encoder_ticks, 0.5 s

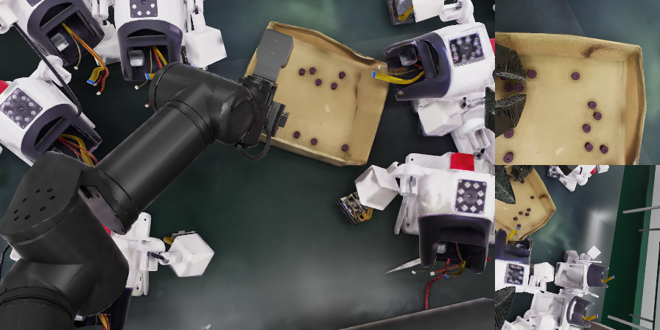R joints 19 -9 -26 -154 18 72 58, 378 -329 356, 78 22 -58, 28 -96 1, 95. L joints -50 5 -75 -53 75 46 25, 472 -46 34, 29 -21 -94, -51 -86 3, 19. Camera 169 44 996, 21 -4 -98, -16 -99 0
2262,1950,1749,292,2248,2871,2710,95,1479,2107,1193,1451,2896,2574,2332,19

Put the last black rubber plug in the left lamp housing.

2262,1950,1749,292,2248,2871,2710,95,1482,2082,1178,1506,2874,2550,2298,18
